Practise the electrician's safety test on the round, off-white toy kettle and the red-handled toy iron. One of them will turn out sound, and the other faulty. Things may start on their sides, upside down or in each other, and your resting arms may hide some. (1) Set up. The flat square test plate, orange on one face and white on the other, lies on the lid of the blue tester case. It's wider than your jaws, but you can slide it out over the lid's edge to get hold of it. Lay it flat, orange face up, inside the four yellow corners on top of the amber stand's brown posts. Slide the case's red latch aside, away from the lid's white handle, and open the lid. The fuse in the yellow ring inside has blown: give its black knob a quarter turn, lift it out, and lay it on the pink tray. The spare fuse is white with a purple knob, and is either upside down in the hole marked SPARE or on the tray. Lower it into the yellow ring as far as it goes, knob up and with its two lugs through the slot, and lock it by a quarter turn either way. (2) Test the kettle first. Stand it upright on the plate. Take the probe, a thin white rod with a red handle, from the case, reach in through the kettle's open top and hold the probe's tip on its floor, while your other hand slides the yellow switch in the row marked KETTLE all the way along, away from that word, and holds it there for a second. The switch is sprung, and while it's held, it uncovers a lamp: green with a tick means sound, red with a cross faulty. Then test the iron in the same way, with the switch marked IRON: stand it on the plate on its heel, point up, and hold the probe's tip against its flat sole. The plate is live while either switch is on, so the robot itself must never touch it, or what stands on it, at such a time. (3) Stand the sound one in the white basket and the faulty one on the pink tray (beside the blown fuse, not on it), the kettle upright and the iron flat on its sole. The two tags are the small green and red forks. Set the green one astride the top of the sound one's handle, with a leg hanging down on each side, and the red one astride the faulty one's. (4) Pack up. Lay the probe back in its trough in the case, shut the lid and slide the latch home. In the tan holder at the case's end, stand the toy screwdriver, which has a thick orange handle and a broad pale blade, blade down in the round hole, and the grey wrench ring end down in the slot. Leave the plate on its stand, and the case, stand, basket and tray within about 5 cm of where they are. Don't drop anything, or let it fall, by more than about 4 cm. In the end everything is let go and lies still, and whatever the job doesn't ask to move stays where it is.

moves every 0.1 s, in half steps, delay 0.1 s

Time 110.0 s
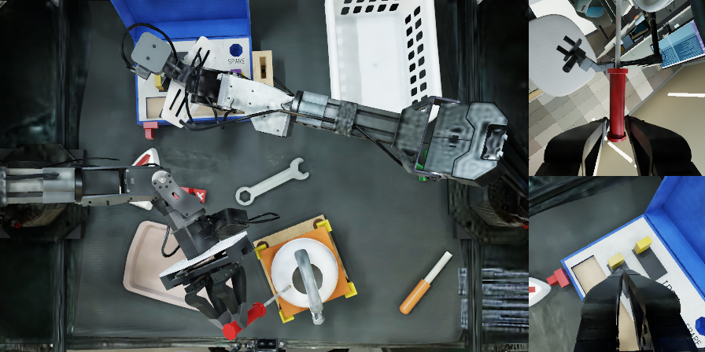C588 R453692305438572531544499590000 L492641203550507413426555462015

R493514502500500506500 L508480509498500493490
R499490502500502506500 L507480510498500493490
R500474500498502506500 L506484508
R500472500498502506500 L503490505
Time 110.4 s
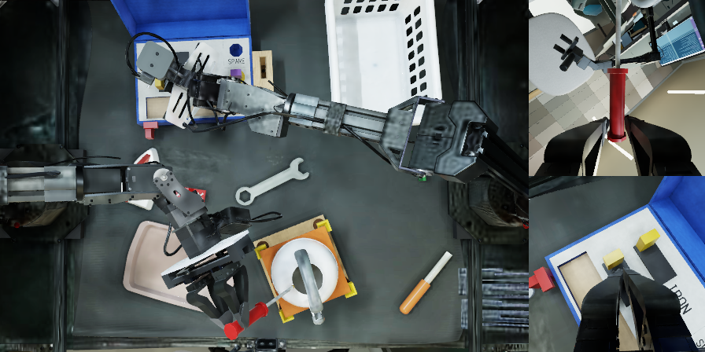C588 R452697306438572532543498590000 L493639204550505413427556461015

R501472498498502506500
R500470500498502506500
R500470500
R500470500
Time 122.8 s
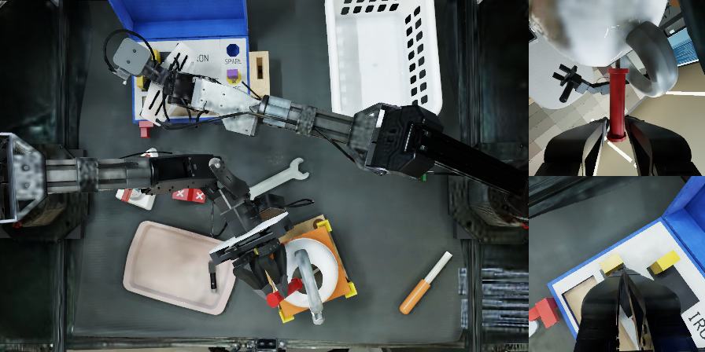C588 R441701307438571532547501588000 L507660209550503413428556460015

R496502491 L499506502
R496502493 L499506502
R494500492 L499506502
R494500492 L499506502
R494498492 L499508502
R496502491 L499504502
R496500493 L499506502
R494500492 L499504502
R494500492 L499506502
R496502493 L499506502
R496502493 L499504502
R496502491 L499506502
R496500493 L499506502
R494500492 L499506502
R494500492 L499504502
R494498492 L499506502
R495498495 L499506502
R520500495501498502540 L480476496
R543500496501498502540 L459444490
R555494495499500502534 L442414484
R560492502498502499514 L436390476
R552482513 L433382473498502493490
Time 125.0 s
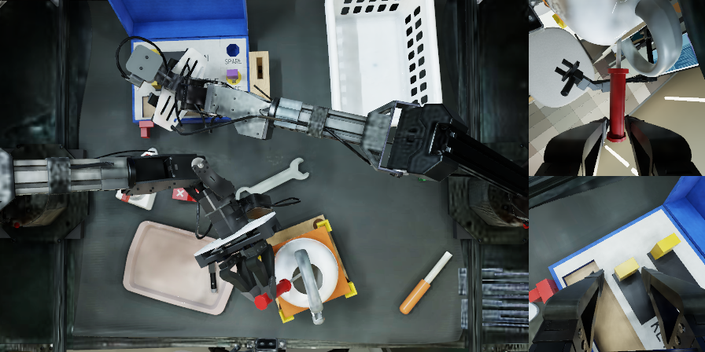C588 R446701304436570531544502590043 L501653209552507415426553459015

R543478523 L430382468497504495490
R531448523 L431388466498506493490
R525422528 L432394468500506494490
R523438529 L425414464513514483490
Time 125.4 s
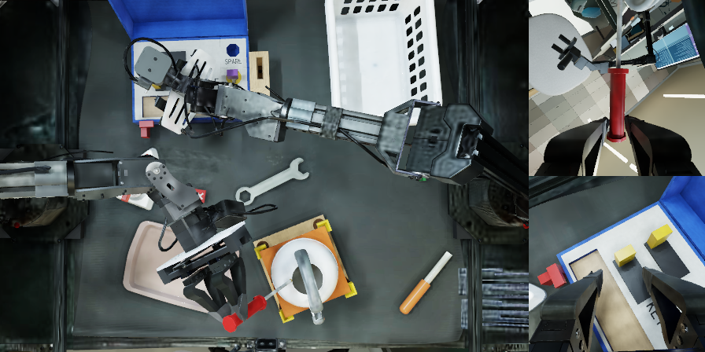C588 R450695303436571530544502590044 L490634206552506415426553459015

R518464530 L416430458527524472490
R516486532 L402462458549538460490
R515490529 L393478461566550452490
R516488532 L397498483575554447490
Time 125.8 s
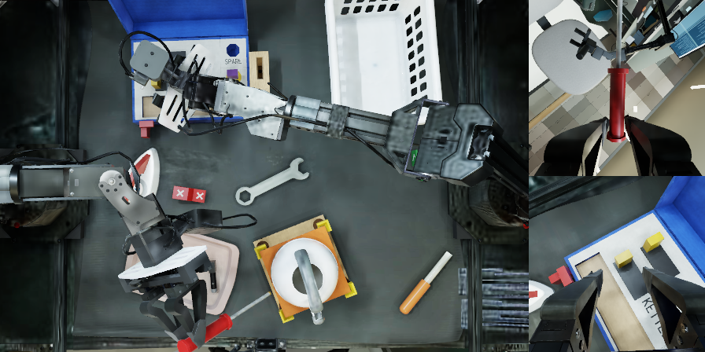C588 R451691303436571530544502590044 L477629201541518411430570483015

R516492532 L402512499580556446490
R514490525 L417522528583552451490
R509496519 L424524547586552454490
R518472497 L437522576591548457490
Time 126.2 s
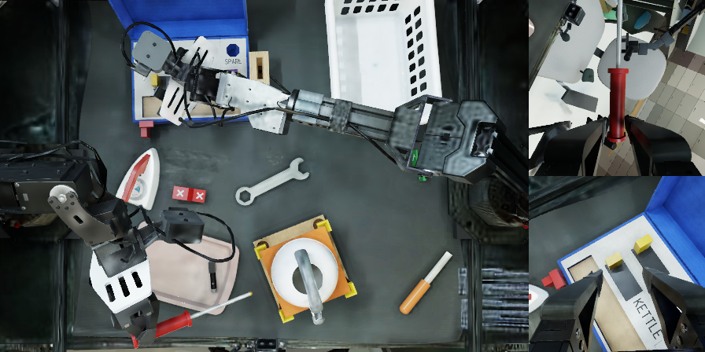C588 R452689307436570531546502589044 L460636206522558422460578547015

R526444480501504498500 L444516596592546462490
R552424455499510498500 L452500619594542469490
R573422427497516497500 L457486637595538473490
R587434400497518495500 L463468637587528479490
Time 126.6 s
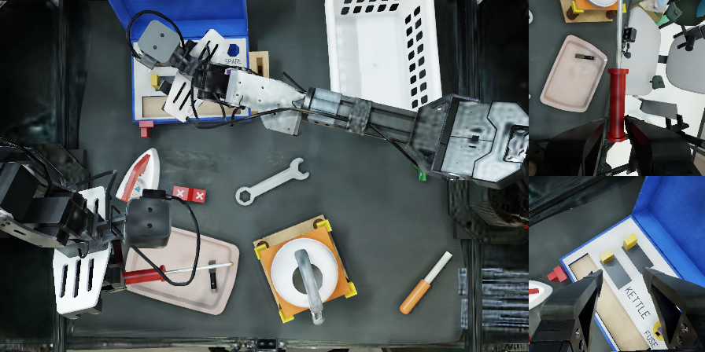C588 R461676303439571536553503585044 L451640227519590461489541590015

R594444388498518493500 L467456632580520483490
R597458384498518491500 L473456601560512488490
R599464387498520491500 L479460573544508492490
R595468386498522491500 L490472537524506494490
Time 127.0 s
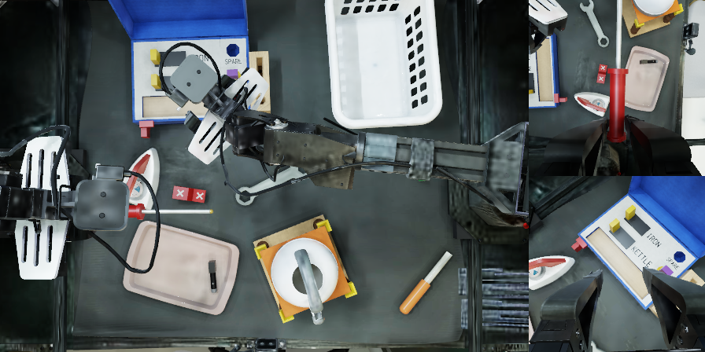C588 R477664284445573542564504577044 L445635247523597497498503600015

R594474383497522489500 L497480512510506494490
R589478376497522489500 L503486497503506497490
R588482373499522489500 L502486492
R584480372499524489500 L504490493
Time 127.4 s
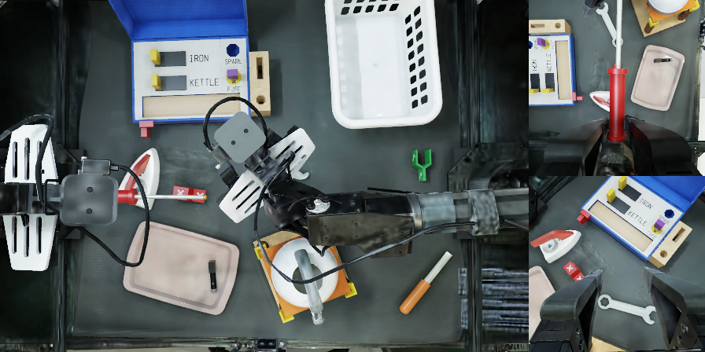C588 R491656265452575546574506567044 L444633249524597501498499600015

R580482371499524489500 L504490493
R574480371499524489500 L504492495
R571476368500524492500 L501496496
R566478363500524492500
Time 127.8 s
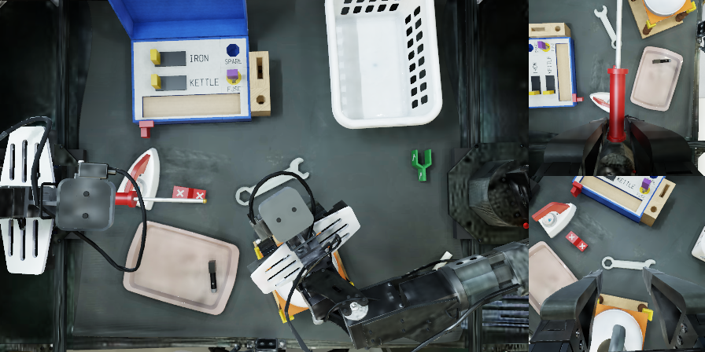C588 R506649243463578550584505555044 L445632249525597501500499600015

R561488359501524490500
R556496356501524488500
R554504353501526488500
R545520371501524488500
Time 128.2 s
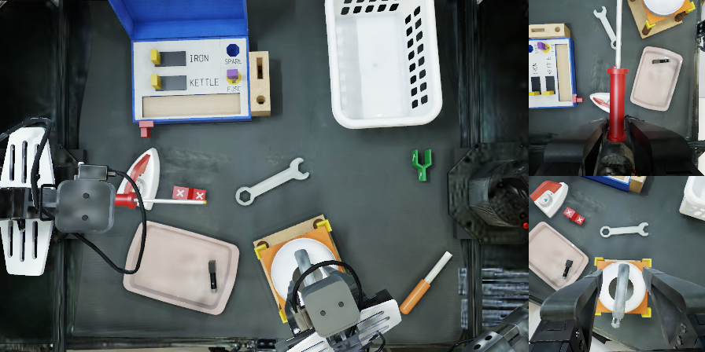C588 R517643219473580553591504541044 L445632248525597501500499600015

R534532389503522490500
R518550428505518491500
R508564459504512493500
R496576491504508493500
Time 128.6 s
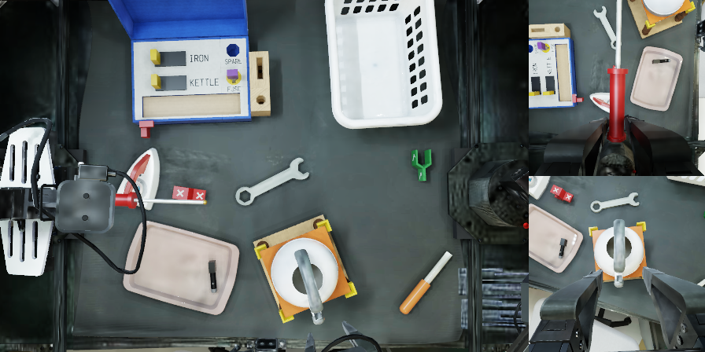C588 R523646201482582554596502529044 L445632248525597501500499600015

R492582512506504493500
R494564515508504494500
R497538510505504495500
R501522504505502497500
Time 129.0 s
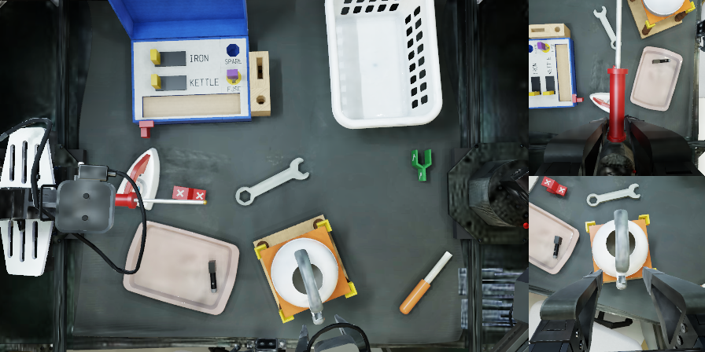C588 R522654203484582554596501527044 L445632248525597501500499600015

R503518503505500497500
R503516503505502497500
R502516501505502497500
R502514501505502497500
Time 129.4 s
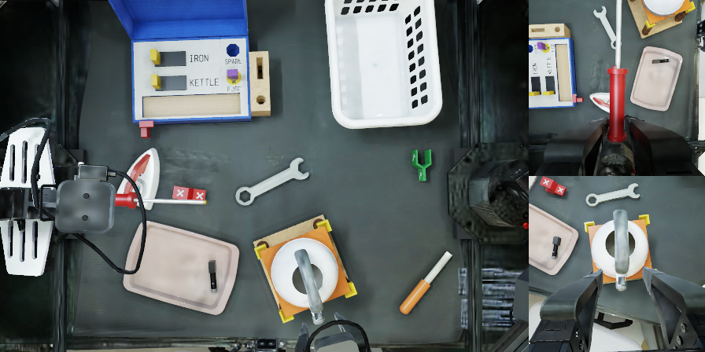C588 R522655203484582554596501527044 L445632248525597501500499600015

R500512500
R501512498
R501508498
R500504500
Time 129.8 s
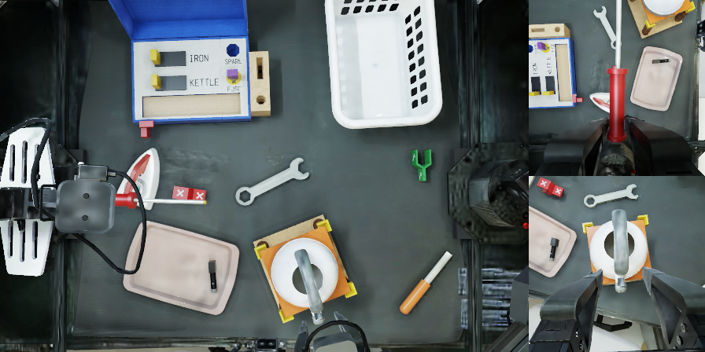C588 R522656203485582556596500527044 L445632248525597501500499600015

hold
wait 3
R498510508
R496518515501498498500
R493526523
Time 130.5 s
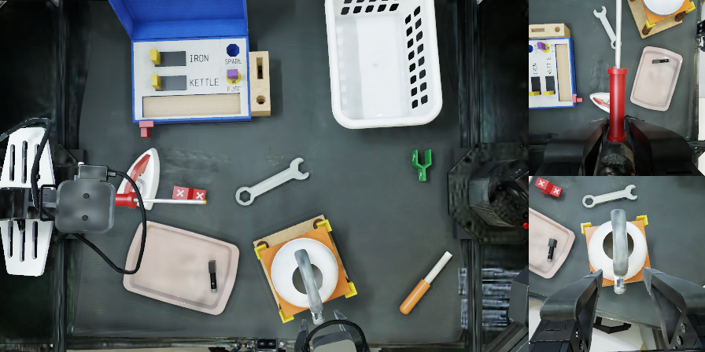C588 R522658203485581557596499527044 L445632248525597501500499600015

R489528530
R491522531
R493516525
R496506513
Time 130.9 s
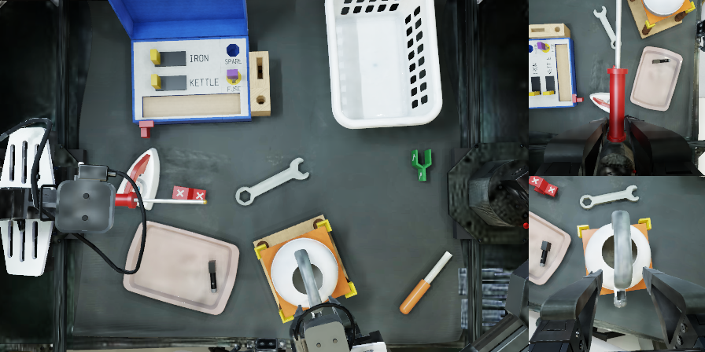C588 R521665208486581558596497528044 L445632248525597501500499600015

R498494506
R499490504
R499488504
R499490504
R499488504
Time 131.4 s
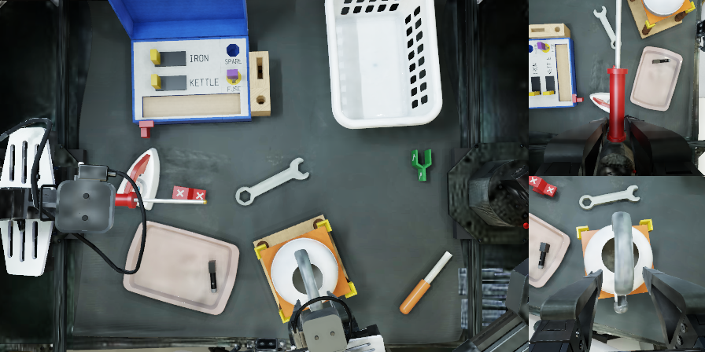C588 R520666208486581557596497528044 L445632248525597501500499600015

R499490502
R499494502
hold
hold
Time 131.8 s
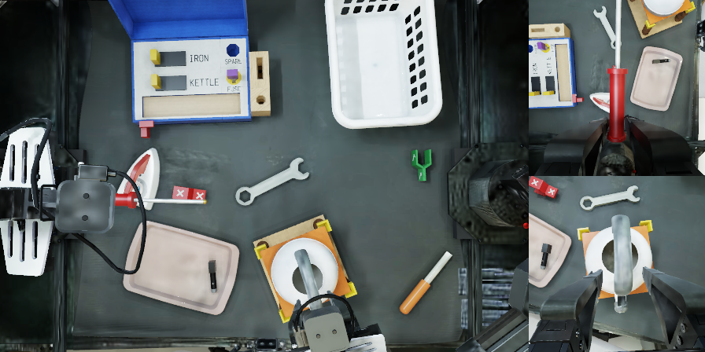C588 R520665209485581556596498527044 L445632248525597501500499600015

R500500500500500500460
R500498500498500499460
R501500498500500500471
R500500500500500500481
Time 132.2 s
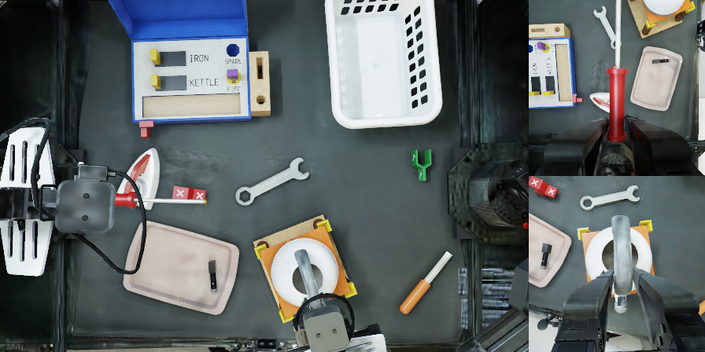C588 R520665209485581556596498527020 L445632248525597501500499600015

R500500500500500500481
R500500500500500500481
R500472500
R500444500
R492432500500496500490
R483430501499492502490
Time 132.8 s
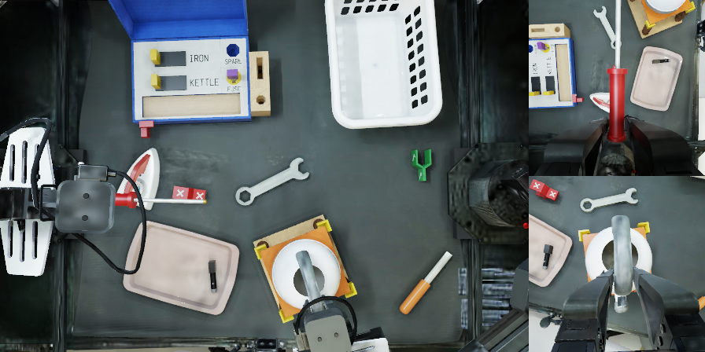C588 R520658209486582556596498528020 L445632248525597501500499600015

R453442503499480502490
R427454506501470502490
R394480507501456502490
R369500508501446502490
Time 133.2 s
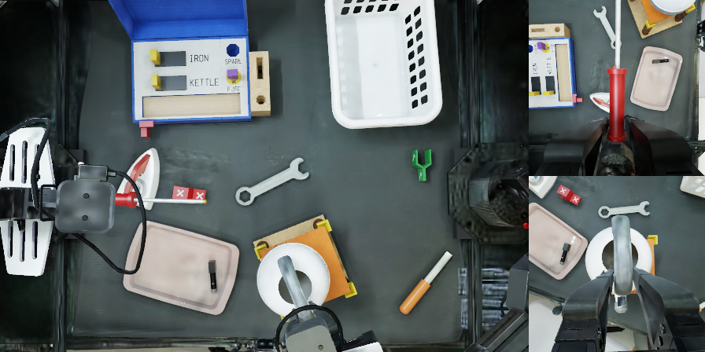C588 R513649209478582553591498541020 L445632248525597501500499600015

R356520509501442502490
R352532510501442504490
R355550506499442504490
R359560506499442504490
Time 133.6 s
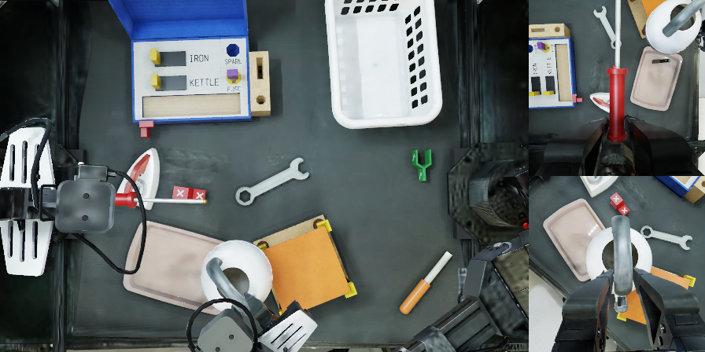C588 R489653211460582541570498571020 L445632248525597501500499600015

R368572504499444504490
R372580503499446504490
R391586502497454503490
R407586498497462503490
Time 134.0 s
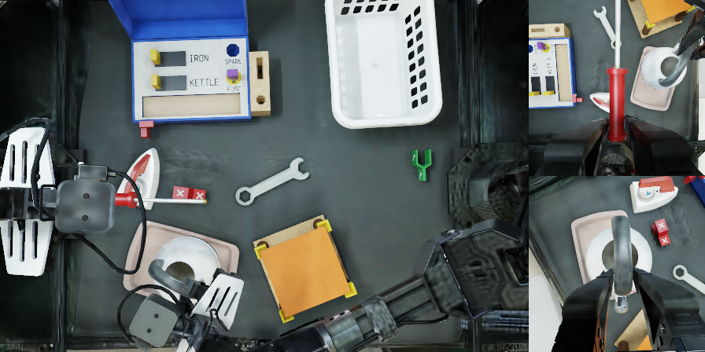C588 R467666212449582526542498591020 L445632248525597501500499600015

R437574497497476503490
R460558493496484505490
R477530492496492505490
R490516493499494502490
